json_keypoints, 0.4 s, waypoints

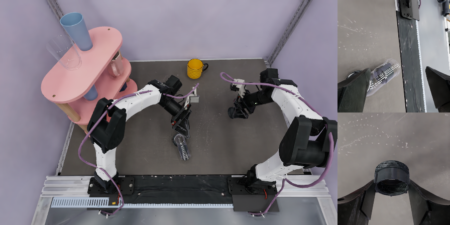R 312 -266 113, 21 59 -78, 85 -50 -15, 51. L 206 -36 138, -50 -76 -43, -71 7 70, 88. Camera -107 21 854, 49 3 -87, 0 -100 -4
{"right": {"points": [286.2, -336.7, 206.6, 281.5, -247.7, 118.8, 342.0, -283.4, 108.1]}, "left": {"points": [265.7, 54.7, 188.9, 167.8, -32.3, 175.9, 244.3, -39.8, 99.8]}}

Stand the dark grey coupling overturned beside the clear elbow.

{"right": {"points": [251.9, -311.7, 208.4, 269.9, -204.2, 155.7, 298.9, -215.3, 152.3]}, "left": {"points": [265.8, 63.7, 186.3, 194.9, -44.3, 212.0, 243.3, -44.6, 114.8]}}
